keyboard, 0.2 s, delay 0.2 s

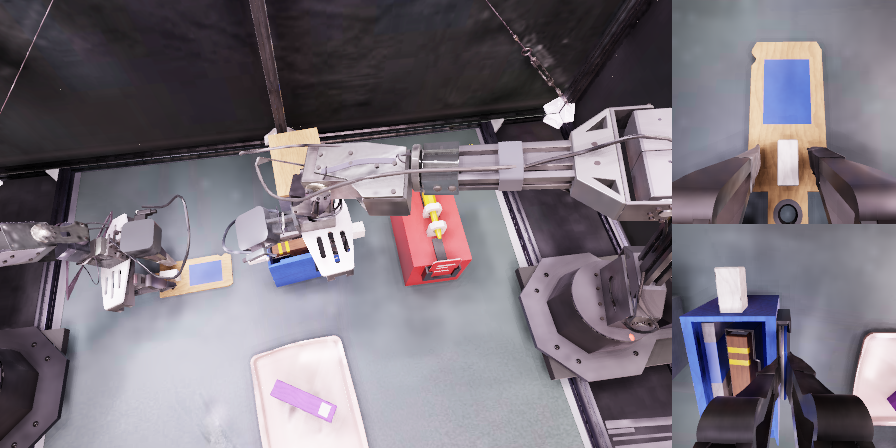R -10 605 252, 0 100 0, 25 0 -97, 3. L -292 710 251, 50 86 9, 18 0 -98, 33. Camera 732, 0 90 44, 100 0 0

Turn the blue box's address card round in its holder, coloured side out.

R> f1 z19
